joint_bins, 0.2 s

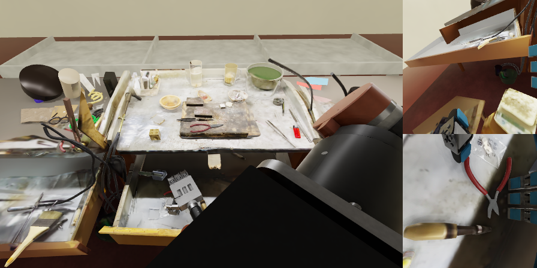R joints 113 -112 18 24 107 77 120, 491 -261 -244, -2 -4 -100, -63 77 -2, 94, tips -100 -46 146, -133 -160 144, -105 -176 142, -77 -193 139. L joints -78 -75 -124 88 -71 -109 -3, 445 435 -154, 88 27 -39, 27 -96 -7, 144, tips -104 36 147, -157 205 127, -127 221 126, -94 234 127. Torso joints 422. Base. Head -44 45. Camera 110 -45 611, 51 -50 -70, -70 -71 -1

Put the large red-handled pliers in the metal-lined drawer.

128 131 126 136 132 129 123 192 128 129 128 124 122 127 124 122 127 124 121 127 128 128 128 128 128 128 128 254 128 128 128 128 128 128 128 128 128 128 128 128 128 128 128 128 128 128
